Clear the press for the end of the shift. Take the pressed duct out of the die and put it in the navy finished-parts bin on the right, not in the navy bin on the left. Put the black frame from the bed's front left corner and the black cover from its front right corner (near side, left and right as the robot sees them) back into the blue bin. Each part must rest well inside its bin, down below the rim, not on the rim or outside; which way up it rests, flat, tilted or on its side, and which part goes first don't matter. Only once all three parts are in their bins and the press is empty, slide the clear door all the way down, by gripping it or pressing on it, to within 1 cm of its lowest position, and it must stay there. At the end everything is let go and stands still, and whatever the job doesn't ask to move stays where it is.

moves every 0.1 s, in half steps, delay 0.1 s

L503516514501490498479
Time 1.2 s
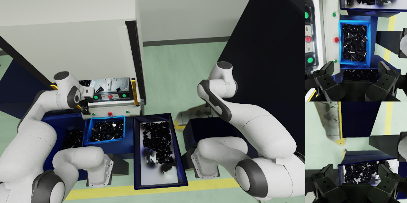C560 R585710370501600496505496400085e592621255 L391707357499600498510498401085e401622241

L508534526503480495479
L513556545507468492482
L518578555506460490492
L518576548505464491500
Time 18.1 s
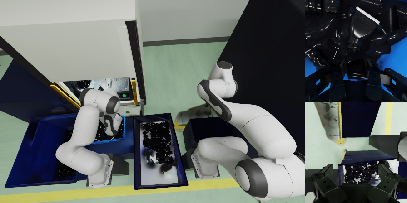C560 R585710370501600496505496400085e592621255 L404828351509598485587500550037e425663346

hold
L498494499500500500522
L498490499500500500522
L498452499500500500522
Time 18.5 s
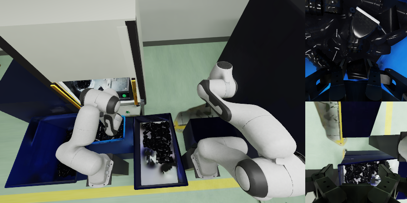C560 R585710370501600496505496400085e592621255 L404828351509598485587500550046e425662346

L498414499500500500513
L500376500
L502350501500500500500
L499338513509504501500
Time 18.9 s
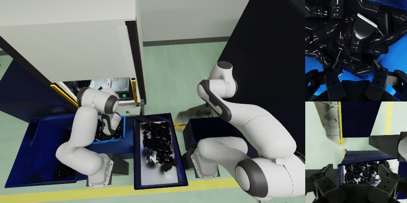C560 R585710370501600496505496400085e592621255 L402819354506599486587501549060e424654341

L494338522517508503500
L483356539526516504500
L472376553533520508500
L468402558533524508500
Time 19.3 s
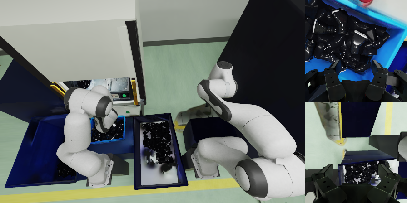C560 R585710370501600496505496400085e592621255 L398799363502600498591499542060e421638331

L465420558533524508500
L470442545526520507500
L472450553527522505500
L472452565529524506500
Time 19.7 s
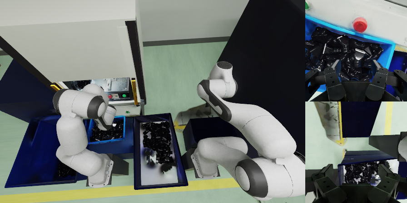C560 R585710370501600496505496400085e592621255 L393790370497599512594498533060e417633326

L476456567527522505500
L471452576529524506500
L475452581530526504500
L481456575528524503500
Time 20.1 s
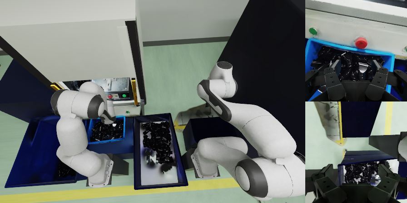C560 R585710370501600496505496400085e592621255 L387784379495596526597499523060e416632325

L480456576528526500500
L477456577528528500500
L476460574526526499500
L472460577526528499500
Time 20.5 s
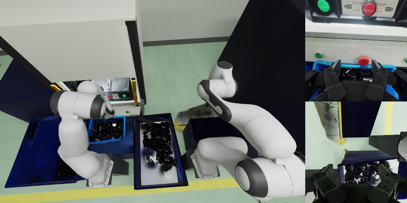C560 R585710370501600496505496400085e592621255 L381778392496591540600501509060e417631324

L472460581525530497500
L474464578523530497500
L470468580520532498500
L468472581520536498500
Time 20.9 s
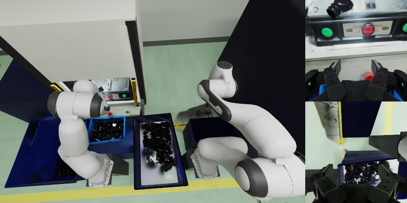C560 R585710370501600496505496400085e592621255 L376773402501587550600501497060e415631324

L466476580517534499500
L463482581517534503500
L466486580515534507500
L472490574514532508500
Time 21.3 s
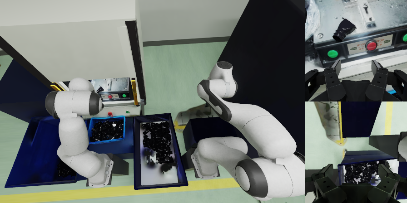C560 R585710370501600496505496400085e592621255 L369767416508581558598505479060e412632327

L482498557509524505500
L486500547507520504500
L490502540506518506500
L492502537506518506500
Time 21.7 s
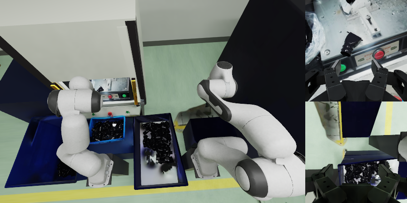C560 R585710370501600496505496400085e592621255 L365766424510578562595511470060e411635330

L492500533505516503500
L494500529505514503500e491512515
L494500525503512502500
L497500521504512500500
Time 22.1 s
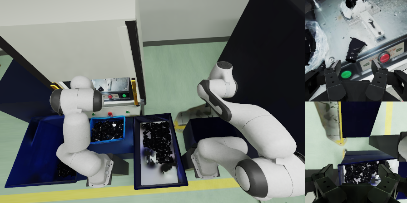C560 R585710370501600496505496400085e592621255 L363766428510577563593516466060e411637332

L501502522503510499500
L502502520503510499500
L506504518501510498500
L509504512502508497500
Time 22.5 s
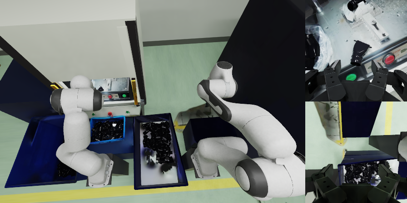C560 R585710370501600496505496400085e592621255 L361765431510576564591519464060e411638334

L510504506500506496500
L511504502500506496500
L511504502500506496500
L511504502499506495500
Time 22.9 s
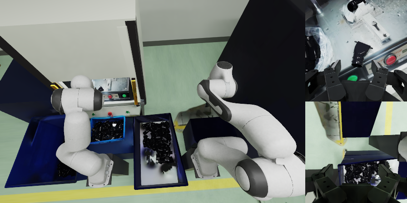C560 R585710370501600496505496400085e592621255 L361765432511576565591519462060e411639334

L509504501499504495500
L504502500
hold
hold
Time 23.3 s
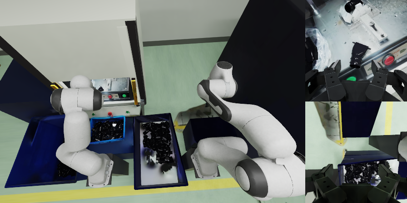C560 R585710370501600496505496400085e592621255 L362766432513575564590518460060e410639334

hold
hold
hold
hold
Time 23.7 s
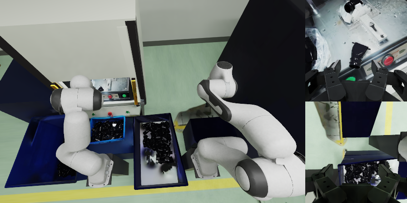C560 R585710370501600496505496400085e592621255 L362766432514576564590517461060e410639335

hold
L501518510
L501532517
L500534519
L498540522
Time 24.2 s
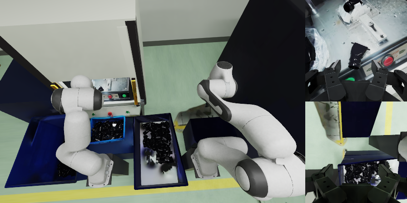C560 R585710370501600496505496400085e592621255 L363768433514576563590516460060e410641336

L497536524
L496532526
L496528523
L496520519
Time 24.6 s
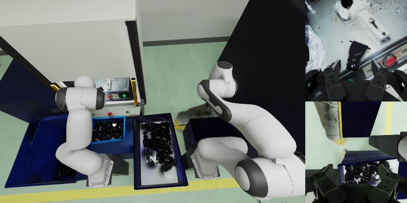C560 R585710370501600496505496400085e592621255 L363773435515577563590516459060e411644339

L495518516
L495516516
L497516517
L496516519
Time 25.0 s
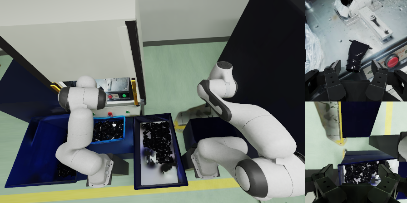C560 R585710370501600496505496400085e592621255 L363775436514577563590516459060e411647341

L496512514
L496508511
L497504510
L498500508
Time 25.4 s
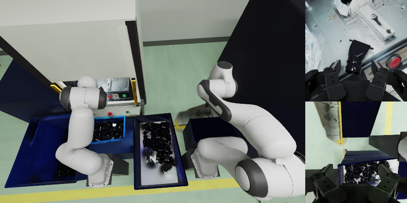C560 R585710370501600496505496400085e592621255 L363777437514577563590516459060e412649342

L498500508
L497500505
hold
hold
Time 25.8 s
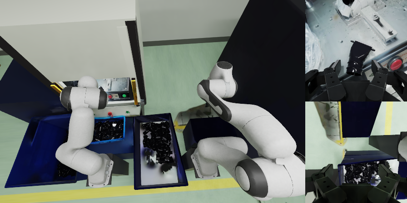C560 R585710370501600496505496400085e592621255 L363777438514576564591516461060e412649343

hold
hold
hold
hold
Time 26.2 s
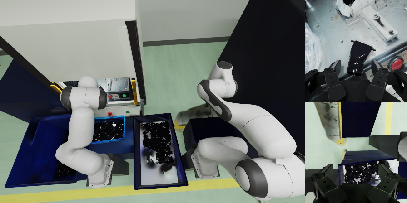C560 R585710370501600496505496400085e592621255 L363777438514576564591517461060e412649343

L500498500500500500460
L501498498500500500460
L501498498500500500460
L501498498500500500460
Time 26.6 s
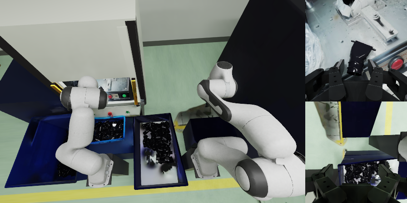C560 R585710370501600496505496400085e592621255 L363777438514576564590517461036e412649343

L501498498498500499464
L501498498498500499471
L501500498498500499471
L501500498498500499471
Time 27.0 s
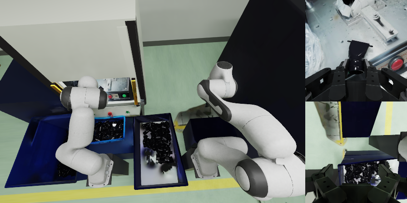C560 R585710370501600496505496400085e592621255 L363777438514576564590517461029e412649343

hold
hold
hold
hold
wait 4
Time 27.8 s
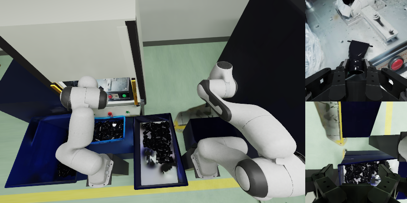C560 R585710370501600496505496400085e592621255 L363777438514576564590517461029e412649343

L502480497
L501462494
L503458464497500498490
L502458434496498495490
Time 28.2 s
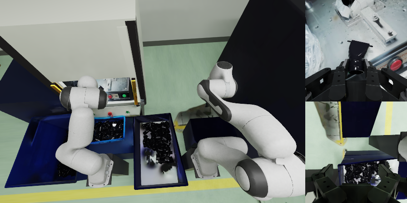C560 R585710370501600496505496400085e592621255 L363775438515576563590515460029e411647341

L501468424496498495490
L506480408492498493490
L510492401492500493490
L515500394491502492490
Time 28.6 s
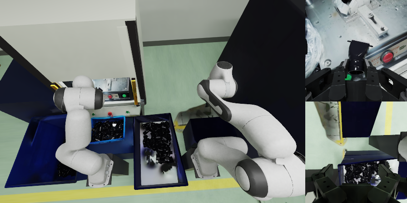C560 R585710370501600496505496400085e592621255 L363773430516578561591512460029e409642338

L513498417495502492490
L513500417494504494490
L514500415493504496490
L514504403493506496490
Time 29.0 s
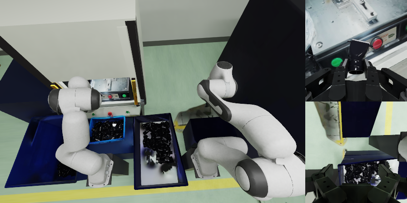C560 R585710370501600496505496400085e592621255 L364775416519581556592505460029e408638334

L513500424497506498490
L512504421497506498490
L513506417495508501490
L514512408492508502490
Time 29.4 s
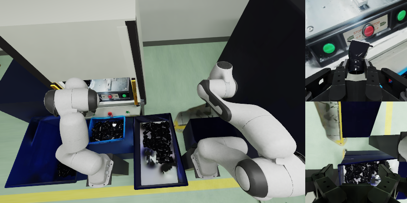C560 R585710370501600496505496400085e592621255 L365778406522583552591502459029e406635331

L511506427495506501490e489476475
L510508425493508503490e489478475
L510512422492508505490
L508518409491508507490
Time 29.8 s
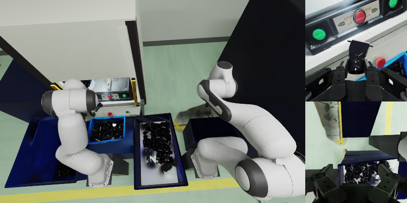C560 R585710370501600496505496400085e592621255 L367781393523585546590499456029e406633329

L504512428494506506490
L503516425493508508490
L503518422492508509490
L503524413490510513490
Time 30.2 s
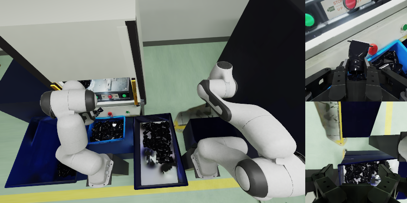C560 R585710370501600496505496400085e592621255 L368785382524588541589498454029e405633329

L502516431493508512490
L504520428493508512490
L505524426490508513490
L507530415489508514490
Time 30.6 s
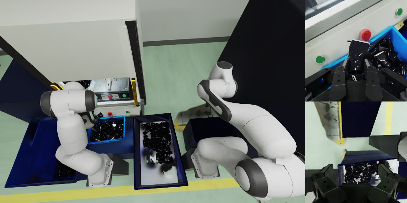C560 R585710370501600496505496400085e592621255 L369789371523591535587497450029e406633329

L504524435492506514490
L502536434492506514490
L501546433489508514490
L499558425489508514490
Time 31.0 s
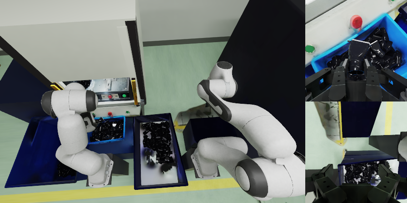C560 R585710370501600496505496400085e592621255 L371793361522593531585497448029e407634330

L496576432489508514490
L495590443492508514490
L495592457493506512490
L489598475497506510490e526598574
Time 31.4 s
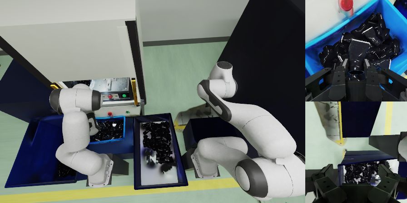C560 R585710370501600496505496400085e592621255 L373802352520595525584497446029e410641336

L484594492499504509490e519600570
L480588502500502507490
L478578505502502508490
L478558505502502508490
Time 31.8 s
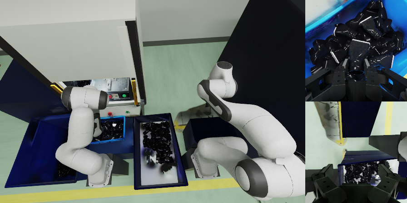C560 R585710370501600496505496400085e592621255 L373813350519595524584496445029e413651344

L481548505503502507490
L482542506503502507490
L484538507503502507490
L484536507503502507490
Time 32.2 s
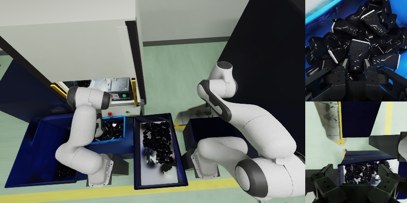C560 R585710370501600496505496400085e592621255 L373818350519595523584496445029e413657347

L485534505504502505490
L484532504504502505490
L484532504506502506490
L484528504505502508490
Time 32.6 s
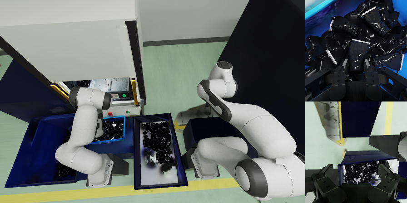C560 R585710370501600496505496400085e592621255 L372822350519595523583496445029e413661349

L485522505505502508490
L486516503503502507490
L486512503503502507490
L486510503503500507490
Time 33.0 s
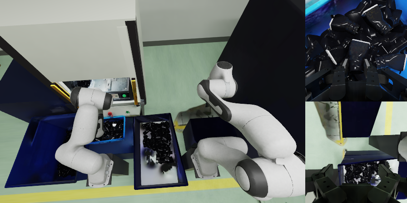C560 R585710370501600496505496400085e592621255 L372823350519595523583497445029e413663350

L486510503503500507490
L487510502504502505490
L491508499
L495506497
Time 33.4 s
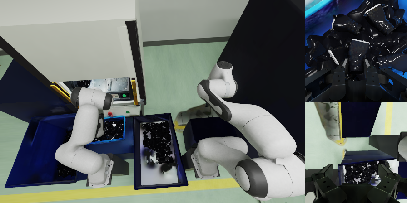C560 R585710370501600496505496400085e592621255 L371824351517595525583499445029e414663350

L496504495
L496504495
L496504495
L496504495
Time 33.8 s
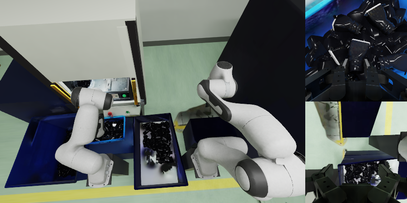C560 R585710370501600496505496400085e592621255 L371824351517595525583500444029e413664350

L496504495
L498502496
L498502496
L498500496
hold
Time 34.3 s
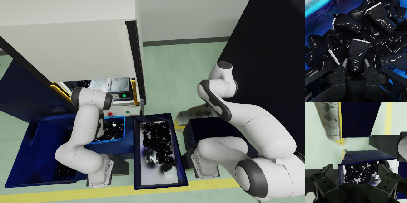C560 R585710370501600496505496400085e592621255 L370825351517595525583500444029e413665351

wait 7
L501494498498500499540
L503490499498500499540
L503452499498500499540
L505412503500500500540
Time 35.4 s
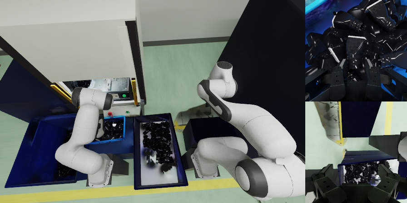C560 R585710370501600496505496400085e592621255 L370825349516596524583500444047e413663350

L510372515501498498539
L518344527504494498529
L532332552502486497519
L537368548503486495510
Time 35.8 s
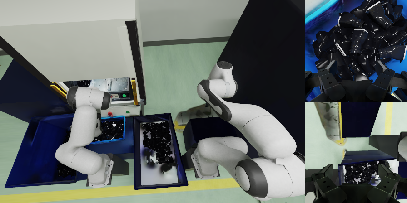C560 R585710370501600496505496400085e592621255 L367811350513597521583501444084e413653344

L543372561501480494500
L543392568499476495500
L540404580495470497500
L541414590495468497500
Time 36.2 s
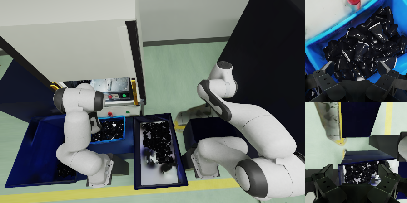C560 R585710370501600496505496400085e592621255 L370798358511597520588499453085e412639334

L535434574497476498500
L531440580497474501500
L528442585495470501500
L529440595493466503500
